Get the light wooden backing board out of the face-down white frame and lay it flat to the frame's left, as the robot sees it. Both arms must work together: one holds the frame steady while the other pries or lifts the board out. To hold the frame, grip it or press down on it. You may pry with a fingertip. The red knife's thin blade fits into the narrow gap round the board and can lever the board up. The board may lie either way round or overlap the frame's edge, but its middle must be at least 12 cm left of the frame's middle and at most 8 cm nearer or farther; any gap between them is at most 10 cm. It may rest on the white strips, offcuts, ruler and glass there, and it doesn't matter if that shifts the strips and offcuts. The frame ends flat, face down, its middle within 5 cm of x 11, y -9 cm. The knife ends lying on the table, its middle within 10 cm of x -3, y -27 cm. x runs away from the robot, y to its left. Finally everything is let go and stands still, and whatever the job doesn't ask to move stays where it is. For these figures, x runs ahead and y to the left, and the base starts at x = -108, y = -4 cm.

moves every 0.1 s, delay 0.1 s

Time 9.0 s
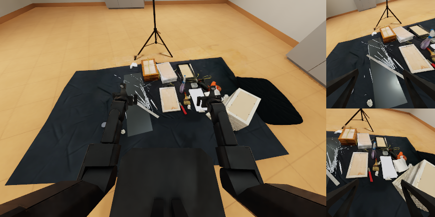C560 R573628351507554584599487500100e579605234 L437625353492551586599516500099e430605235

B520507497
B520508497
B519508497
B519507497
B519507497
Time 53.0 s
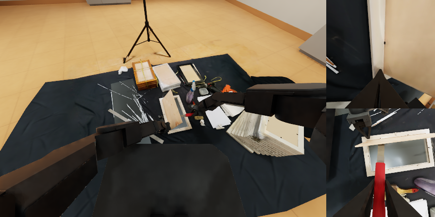C559 R553656329458591501495497600024e603551295 L511690311543589516587455520000e442591280

L485472502
R496501499499499503490 L497463510502500499540
R493502498499499505490 L507456514503501500540
R494504499499500503490 L515453519504502497540
R494506498499500503490 L511453523506501500540
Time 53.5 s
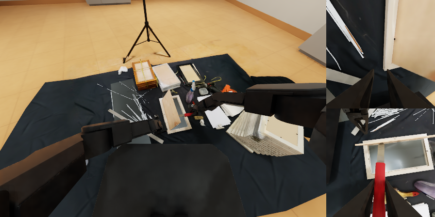C559 R551655329453588500494497600024e603551295 L502680309535593514590462521035e431588280

R493506498499500504490 L502456522506499505528
R494507496498500504490 L507459520505500503514
R494508494498500504490 L514456523506501503500
R494509495498500503490 L512455524506500506500
R495509495498500503490 L516459523505500504500
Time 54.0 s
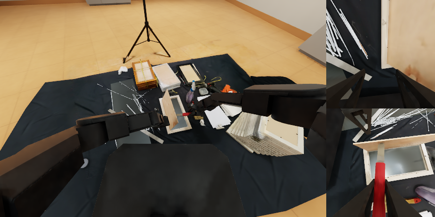C559 R546655329445583499496498600024e601553295 L498665316518596520595478521068e430582287

R493509496498500503490 L524458525506501503500
R493509495498499504490 L521459525506501507500
R494509495499499503490 L520462524506501506500
R498509496 L524465529507501507500
R501508496 L522469529507500511500
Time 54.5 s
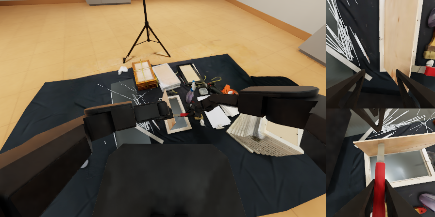C559 R542655328439579497495499600024e599555296 L502651324505596526597489521068e438577294

R502507498 L519477525506501508500
R502506498 L517486528507500510500
R502506497 L510495531508498515500
R502506497 L513506534507499513500
R501505497 L514510532505500508500
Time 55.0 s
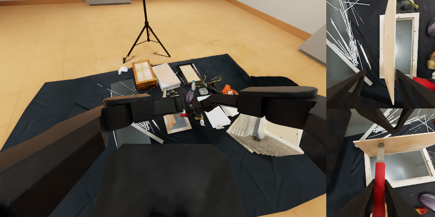C559 R542656328440580497495500600024e599555296 L512647335485592536598508520068e458571301

R501504498 L500512527504498508500
R500502499 L493511523503497505476
L495509519502498502476
L498507515502499501487
L501505511
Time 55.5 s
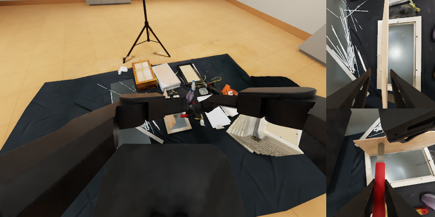C559 R543657327440580497495500600024e599556296 L511654341478590537596514522043e470569301

L502503510
L502503508
L502504507
L503504506
L502505505
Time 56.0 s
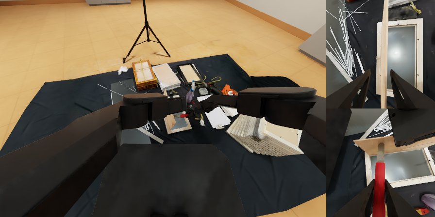C559 R543657327440580497495500600024e599556296 L511657345478590538596514523044e473569300

L503503504
L503500502
L505498502
L505498502
L505498502
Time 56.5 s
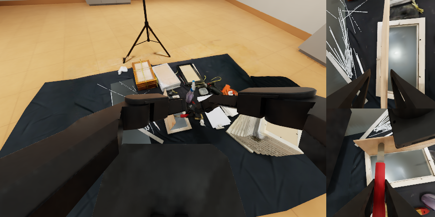C559 R543657327440580497495500600024e599556296 L510659345477590538596514523044e474569300

L505498502
L504498502
L502498502
L501499502
L501499502
L501499502
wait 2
L500500500500500500460
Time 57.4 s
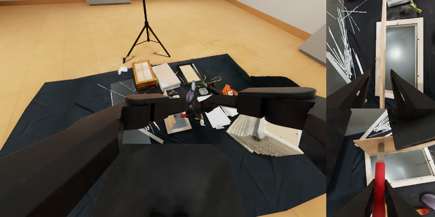C559 R543657327440580497495500600024e599556296 L511659345478590538596514523044e475569300

L500500501500500500460
L500501501500500500470
L500500501500500500490
hold
hold
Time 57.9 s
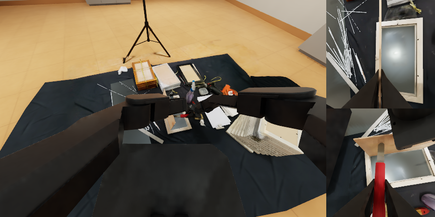C559 R543657327440580497495500600024e599556295 L512658345478590538596514522003e474569300

hold
R513501502500505500490 L496491499500500498498
R525500504500510500490 L493482498501500496498
R529501501499516500490 L489478499502501492498
R531502499499519499490 L485479498502501489498
R521502494499519500490 L485483493502501487498
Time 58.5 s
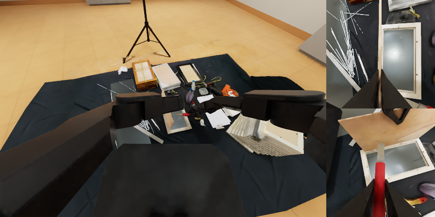C559 R549657329441580507510499599024e604556292 L507653345482590540597509523003e463569301

R513501492499518502490 L484486490502502487498
R511501491499517503490 L485492485501502486498
R515503492499518501490 L483498481501501486498
R516504491499519501490 L482500481501501487498
R513504490500518501490 L482501483501501487498
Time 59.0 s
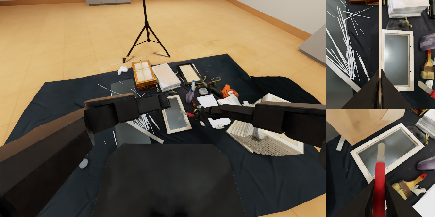C559 R557660328446580526543499590024e613559281 L497647343501589545597488523003e437572298

R512506489499518501490 L482501485502501487498
R510507489499518502490 L480503485502500487498
R511509491499518501490 L480506484502500488498
R512510490499518501490 L480507484501500488498
R511511491500518501490 L481509485501500488498
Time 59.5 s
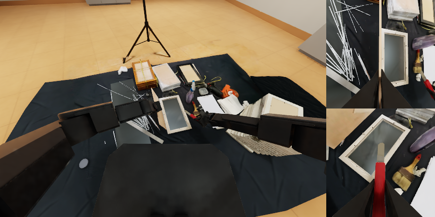C559 R562664325457580543570499571024e617565272 L487649339520585549592467520003e418575288

R510513490499518501490 L479510486502500488498
R508515491499518501490 L479515486501499489498
R506516493499518501490 L478519486501499490498
R500519493499518502490 L480523490501499492498
R498521494500518502490 L477528492500498495498
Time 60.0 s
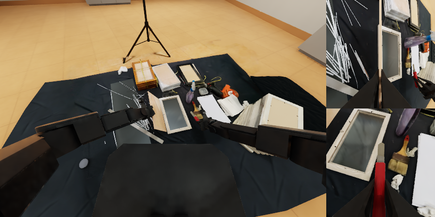C559 R569671321475580554590499544024e617571265 L481653334540576552582446517003e406576277

R501523495500511501490 L482525496
R505522497499504500490 L488519497
R510519501 L495512499
R510515502 L499509499
R506513499 L501509497
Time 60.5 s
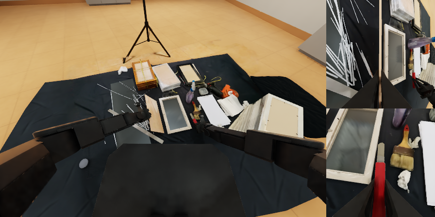C559 R568680320480579558594500533024e611579263 L475661334540575553581444518003e405578274

R505512498 L501509496
R504511499 L501509495
R505510499 L501509495
R504510499 L501508495
R505510498 L501508495
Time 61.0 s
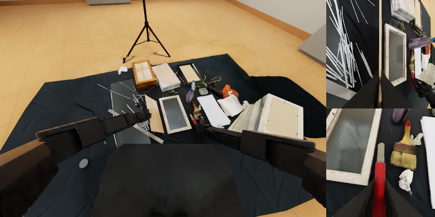C559 R568684320480579558595500533024e608581264 L475663334540575553580444518003e406579274

R504507499 L500507496
R504504499 L501505496
R503502500 L502504496
R503502500 L502504495
R503502499 L502504495
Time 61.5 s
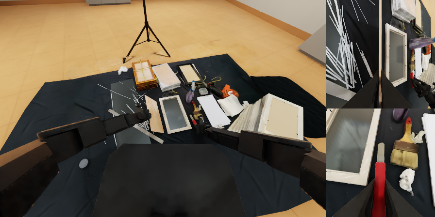C559 R569686320481580557595500532024e607582264 L475664334540575553581444518003e406580274

R502501500 L501503496
L501502498
hold
hold
R501505500 L500509500501499501540
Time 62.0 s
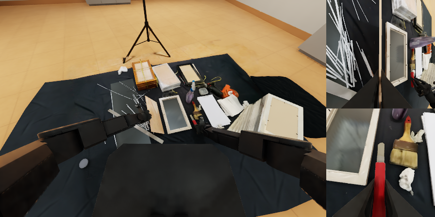C559 R569686320481580557595500532024e606582264 L475664333540575553581444519003e408581274

R501509500 L500516501502498501540
R501511500 L502523500502497501540
R498511499 L503524500503496502540
R499509499 L505524500503497502535
R500508498 L507523501502498501521
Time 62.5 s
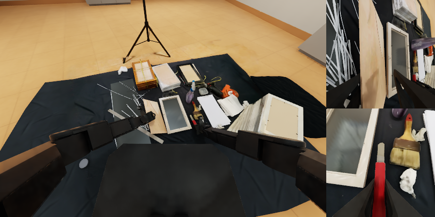C559 R569689320481579558595500532024e604584265 L479672334538571559580443518073e413585273

R501507498 L498522500500498501507
R500506498 L492520498
R499506498 L487518497
R498504498 L490515498
R498503498 L494512499
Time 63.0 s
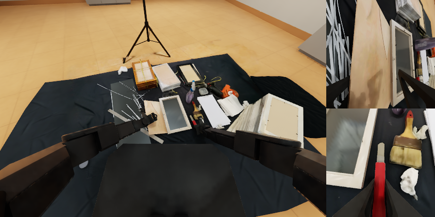C559 R570691320481579558595500531024e603585265 L478678334537571560580443519079e418588273

R498503498 L496511499
R498503498 L496511498
R498503498 L496511497
R498503498 L496509497
R499503499 L498507497
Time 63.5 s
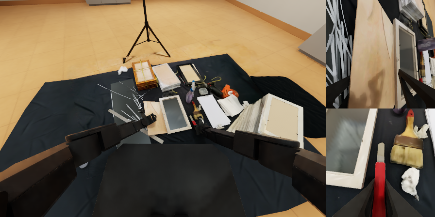C559 R569691320481580558595500531024e602585265 L476682335536571560580443519079e420589273

R500503499 L498504498
R501502499 L499503498
R500502500 L499503498
L499503498
L499503498
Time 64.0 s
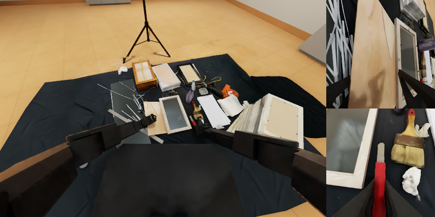C559 R569692320481580557595500531024e602585265 L476683334536571560580443519079e421589273

L499502498
L500502499
hold
R500501500500500500514 L493501498
R500501500500500500510 L486501497
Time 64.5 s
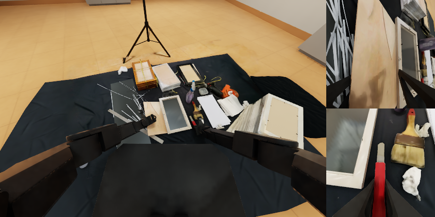C559 R569692320481580557595500531024e602585265 L476683334536572560580444519079e420589273

R500501500500500500509 L481501495
L476501495
R500498500 L477499497
R500495500 L482498497
R500487501 L484497497
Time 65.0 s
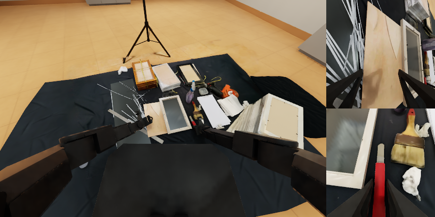C559 R569692320481580557595500531032e603584265 L467684332536572560581444519079e416588270

R498480501 L482497496
R502469503 L481498496
R502462504 L482497498
R498467507 L489497499
R494465510503499502500 L491492499
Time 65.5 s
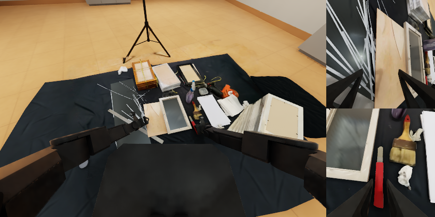C559 R569683318482581556595500531032e610580263 L460684330536572559581444519079e411587269

R497462509 L493486499
R496459509 L494483500
R501472510 L496474496
R500486507 L500465492
R500495503 L504463492502500497500
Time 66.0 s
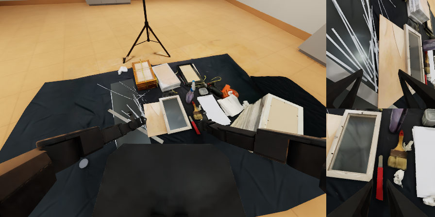C559 R568670320481580556595501531032e617574262 L456678327534573559582446519079e404583267

R499496503 L506467493502500497500
R500496503 L508473493501500497500
R500496503 L507476494501500497500
R500497503 L503480496
R502498502 L501483497
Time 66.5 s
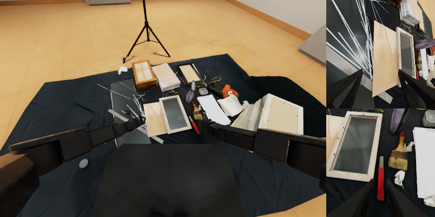C559 R567669320480580557595501531032e617574262 L457667323535572560582445518079e396577264

R503499501 L501485498
R503499501 L501487498
L500488498
L500488498
L499488498
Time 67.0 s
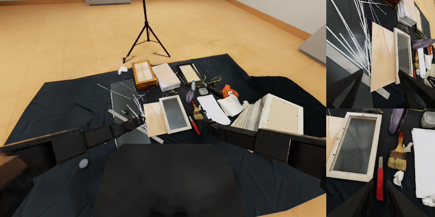C559 R568669320481580557595501531032e617573262 L457663322536572560581445518079e393575262

L500490500
L500493501
L500495501
L499496501
L499497502
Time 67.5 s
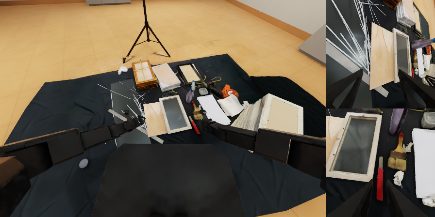C559 R568669321480580557595501531032e617573262 L457660321536572560581444518079e392574262

hold
hold
hold
hold
hold
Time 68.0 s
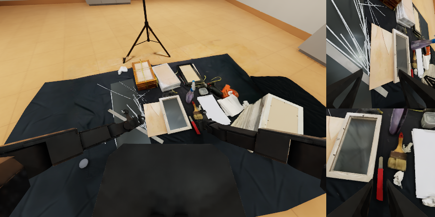C559 R568669321480580557595501531032e617573262 L457660321536571560581444518079e391574262

hold
hold
hold
hold
hold
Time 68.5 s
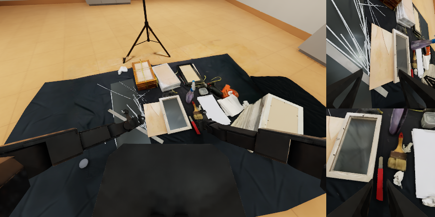C559 R568669321480580557595501531032e617573262 L457660321536571560581444518079e391574262

hold
hold
hold
hold
hold
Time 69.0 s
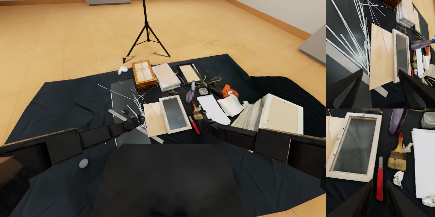C559 R568669321480580557595501531032e617573262 L457660321536571560581444518079e391574262

done
